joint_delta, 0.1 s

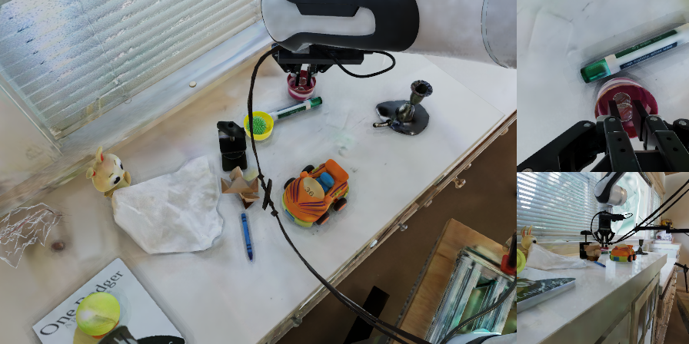R joints -11 15 -18 -110 7 124 25, 542 -287 44, 0 0 -100, 84 55 0, 18. Camera 323 208 666, 25 -38 -89, -84 -55 0

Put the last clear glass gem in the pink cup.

R500499501498500501500486
